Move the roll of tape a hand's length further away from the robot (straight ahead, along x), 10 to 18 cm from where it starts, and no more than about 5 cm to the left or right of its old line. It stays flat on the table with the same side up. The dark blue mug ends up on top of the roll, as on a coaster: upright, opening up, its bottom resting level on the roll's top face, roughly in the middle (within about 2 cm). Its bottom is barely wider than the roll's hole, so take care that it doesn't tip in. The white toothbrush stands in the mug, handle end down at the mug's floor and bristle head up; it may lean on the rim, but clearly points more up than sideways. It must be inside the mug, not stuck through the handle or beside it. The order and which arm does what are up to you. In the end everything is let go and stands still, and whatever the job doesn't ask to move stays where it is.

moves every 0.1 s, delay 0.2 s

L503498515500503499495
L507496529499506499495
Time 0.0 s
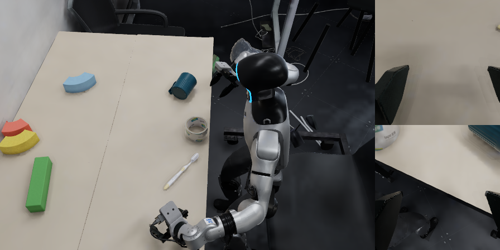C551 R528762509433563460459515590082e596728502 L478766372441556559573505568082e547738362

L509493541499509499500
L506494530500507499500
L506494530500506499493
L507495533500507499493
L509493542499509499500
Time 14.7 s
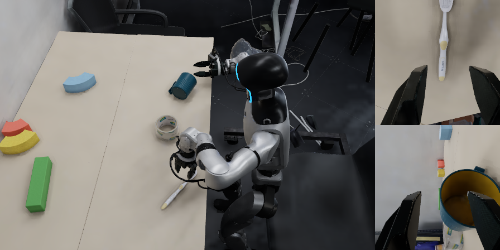C551 R505755535400501492501600499045e568738509 L497757404488598482578498437043e519701373

hold
R491501496500498500490
R483500492500497500490
R482501492500497500495
R486503492
R488504492
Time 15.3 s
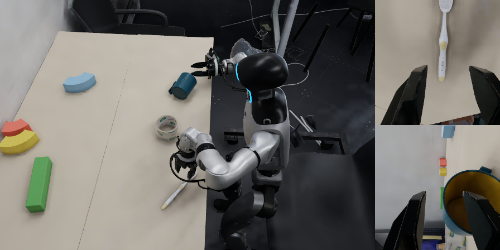C551 R502754534401500490500600498036e566738509 L497757404488598483578499437043e520701373

R488501492500499499500
R491497496
R493499496
R494500496
R493499495
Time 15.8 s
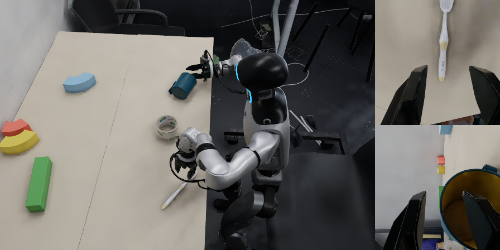C551 R497756531401502488502600498036e564740507 L497757404488598483578499438043e520701373

R493498495
R494498496
R494497497
R494498496
R495499497
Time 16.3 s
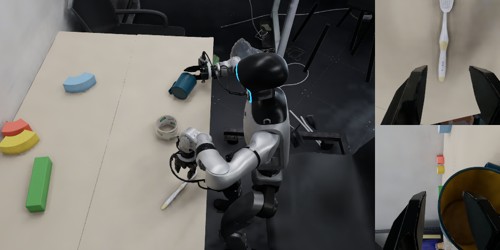C551 R495756530401502488502600498036e563742506 L497757404488598483578499438043e520701373

R497498498
R498498499501499501464
R499499499501499501464
R499500498501499500479
R499500499501499500488
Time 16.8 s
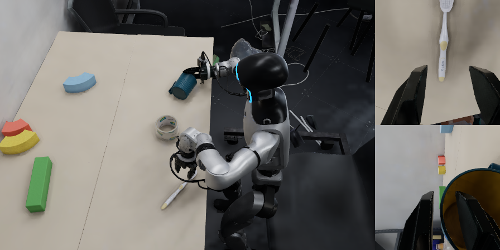C551 R494756529401501488501600498017e563742506 L497757404488598483578499438043e520701373

R499499499501499500488
R499500499500500500488
hold
hold
hold
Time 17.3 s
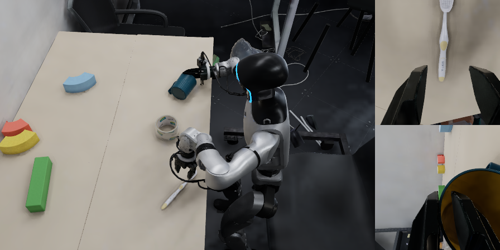C551 R494756529401502487502600499013e562742506 L497757404488598483578499438043e520701373

hold
R500486498504497502490
R499474497509493503490
R499471491514490504490
R499475487516489504490
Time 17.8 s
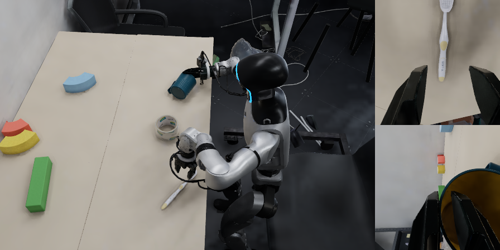C551 R494754529401501486501600501012e563742506 L497757404488598483578499438043e520701373

R498483481519488503490
R498487479520487502490
R497488478521487503490
R497488479521487503490
R497488479521488504490
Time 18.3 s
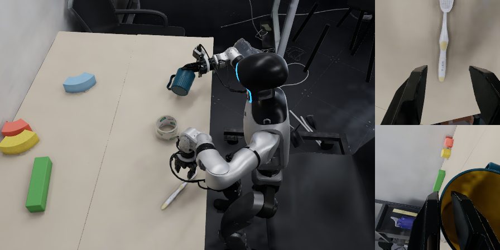C551 R493744522405500468492597525012e563738509 L497757404488598483578499438043e520701373

R497488480520488504490
R497488480520488504490
R497488481521488504490
R497488480521488504490
R497488480521488504490
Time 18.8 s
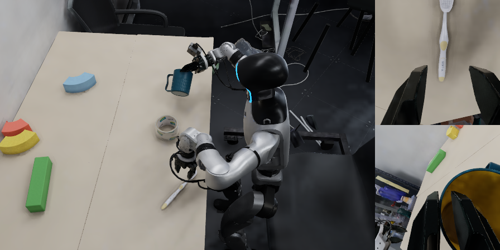C551 R491738512413505451478585548012e563735511 L497757404488598483578499438043e520701373

R496491481520488505490
R496495483520488505490
R496499484521488505490
R497501484521489505490
R496502484521489505490
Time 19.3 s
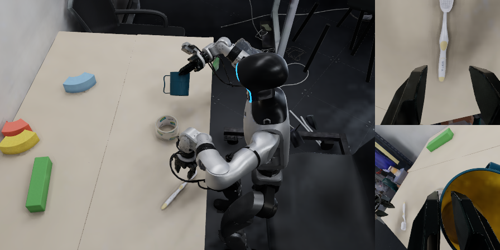C551 R490734503424516437461567564012e561730513 L497757404488598483578499438043e520701373

R496502485521489506490
R496501486521488506490
R496502486521488506490
R495502486521489506490
R495503486521489506490
